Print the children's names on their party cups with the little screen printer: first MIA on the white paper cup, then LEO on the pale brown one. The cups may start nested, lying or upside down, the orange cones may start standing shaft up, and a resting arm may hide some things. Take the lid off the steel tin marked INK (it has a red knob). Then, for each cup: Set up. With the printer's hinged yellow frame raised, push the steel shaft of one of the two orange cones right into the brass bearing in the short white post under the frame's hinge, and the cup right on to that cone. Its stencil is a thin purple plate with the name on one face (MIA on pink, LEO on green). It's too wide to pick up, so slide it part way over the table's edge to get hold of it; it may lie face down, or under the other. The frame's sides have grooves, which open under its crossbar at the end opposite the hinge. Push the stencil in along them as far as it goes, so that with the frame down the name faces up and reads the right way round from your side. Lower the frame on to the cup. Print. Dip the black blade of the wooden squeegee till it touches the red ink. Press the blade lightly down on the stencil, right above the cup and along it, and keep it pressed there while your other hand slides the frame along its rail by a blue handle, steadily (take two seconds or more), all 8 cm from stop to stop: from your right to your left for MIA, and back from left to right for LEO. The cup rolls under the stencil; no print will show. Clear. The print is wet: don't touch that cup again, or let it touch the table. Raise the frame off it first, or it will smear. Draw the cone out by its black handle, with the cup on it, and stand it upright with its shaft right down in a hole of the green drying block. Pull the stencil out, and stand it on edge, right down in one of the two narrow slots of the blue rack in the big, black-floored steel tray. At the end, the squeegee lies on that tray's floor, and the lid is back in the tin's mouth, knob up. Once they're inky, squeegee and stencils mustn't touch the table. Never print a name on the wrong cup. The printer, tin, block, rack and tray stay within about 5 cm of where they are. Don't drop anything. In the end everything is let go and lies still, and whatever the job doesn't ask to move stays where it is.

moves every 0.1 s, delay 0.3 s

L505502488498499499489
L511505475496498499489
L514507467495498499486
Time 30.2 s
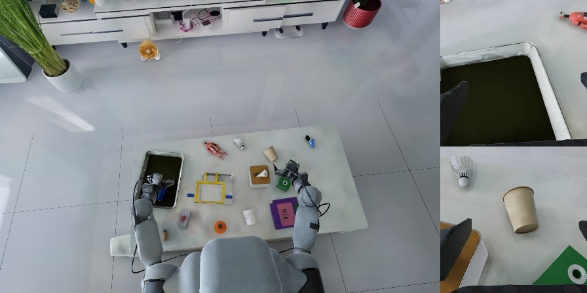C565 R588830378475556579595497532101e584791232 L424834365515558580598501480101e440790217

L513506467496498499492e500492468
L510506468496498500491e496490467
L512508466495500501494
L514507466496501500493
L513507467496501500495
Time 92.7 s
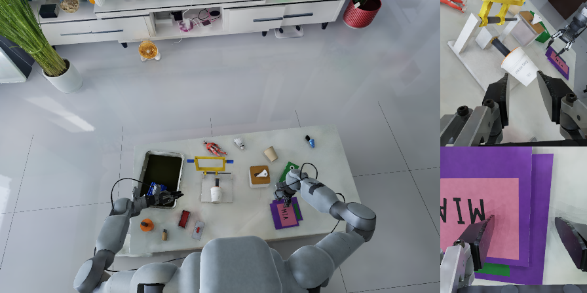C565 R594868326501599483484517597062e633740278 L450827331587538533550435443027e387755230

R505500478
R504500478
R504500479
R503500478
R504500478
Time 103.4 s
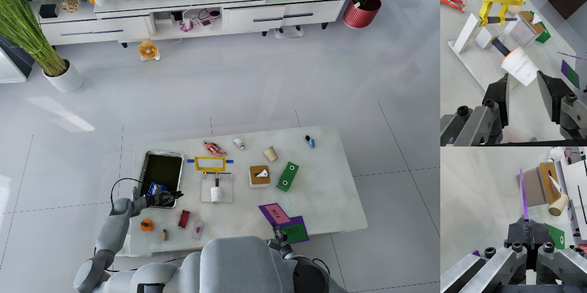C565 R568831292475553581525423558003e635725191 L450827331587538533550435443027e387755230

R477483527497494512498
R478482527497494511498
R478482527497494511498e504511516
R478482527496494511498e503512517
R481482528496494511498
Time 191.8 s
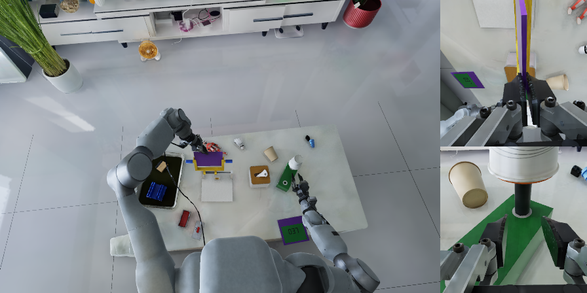C565 R612848365492537593600500508036e631761229 L485790375548585481500522598003e428683310

L490465503500495502498e488486489
L480479493498490503498
L472495484496488504498
L472503481496487505498
L471509481496486506498
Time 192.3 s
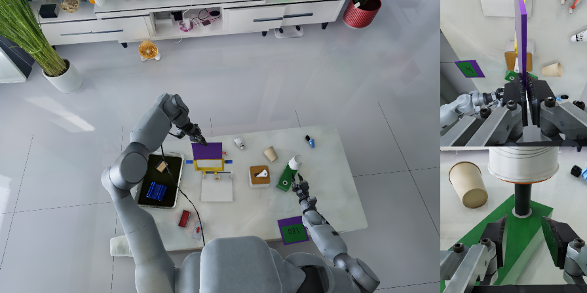C565 R612848365492537593600500508036e631761229 L483771377548586481496523597003e427675306

L472509481497486506498
L471511482497486506498
L471512483496485506498
L471514485497485507498
L471515486497485508498
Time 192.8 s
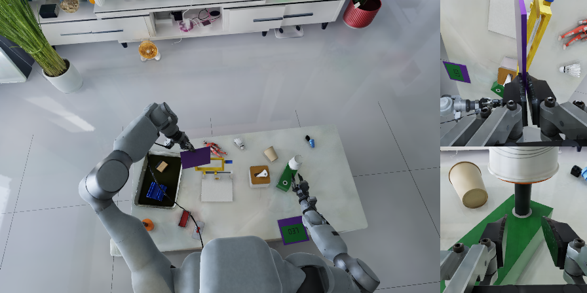C565 R612848365492537593600500508036e631761229 L469774369543589487470528591003e416668297

L471515487498485507498e496487488
L470515488498485507498e500485490
L466516488498485508498
L468516489499486507498
L469516490500486506498e497491490
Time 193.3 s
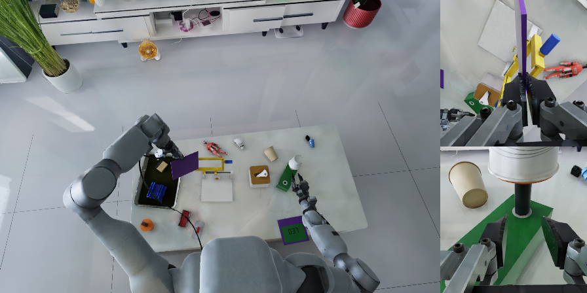C565 R612848365492537593600500508036e631761229 L455782362535594493443527578003e410664291

L470516490501487505498e502488492
L467517491502488505498
L467518491503488504498
L469518491504489503498e495495492
L472518491504490502498e500493494
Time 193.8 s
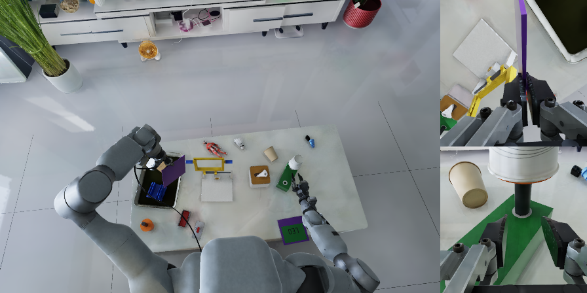C565 R612848365492537593600500508036e631761229 L440790358525597500424520562003e409661286

L469519491505491503498
L469520491506491502498
L471521490506492500498
L472520491507493499498e482509486
L472521491507493499498e480512484
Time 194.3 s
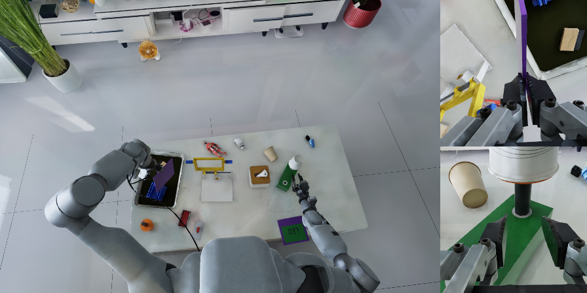C565 R612848365492537593600500508036e631761229 L425799355520597512413511548003e404660282

L471522490507493500498
L472522490508493499498
L473522489509493499498
L471522488509493499498
L474521488507494499498e475526472
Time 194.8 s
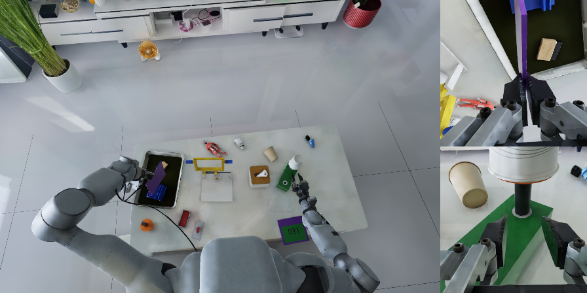C565 R612848365492537593600500508036e631761229 L412809352519594528408507539003e394667274

L482514491504496499498e480522477
L487510496504497499498
L486508500505497500498
L484510496504496500498
L487509495503497500498e490515484
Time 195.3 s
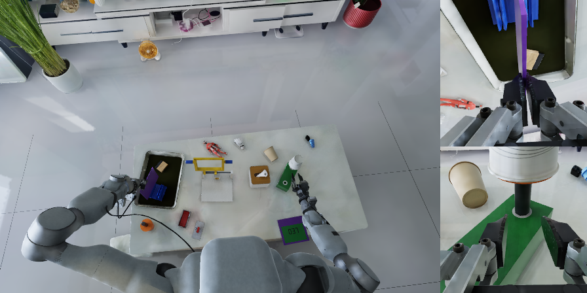C565 R612848365492537593600500508036e631761229 L401819347518590540405504532003e383677263

L489507497e491514485
L494506500
L497505502
L498507501
L497507501
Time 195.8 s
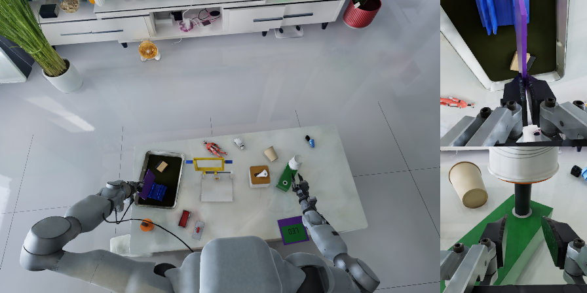C565 R612848365492537593600500508036e631761229 L396823345517588545404503528003e379682258

L497507502
L497504502
L497501502e498503497
L497499502e498502496
L497499501
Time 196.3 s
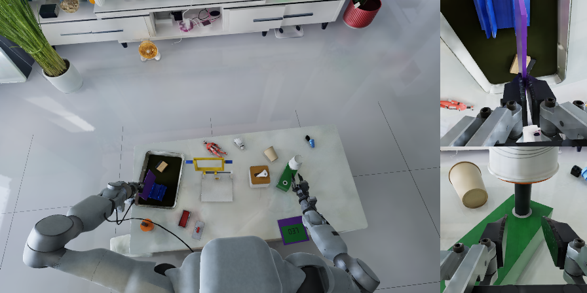C565 R612848365492537593600500508036e631761229 L396826345517588545404504528003e379684259

L497500501
L497500501
L497499501
L497499501
L497499501
L497499501
L497499501
L498500501
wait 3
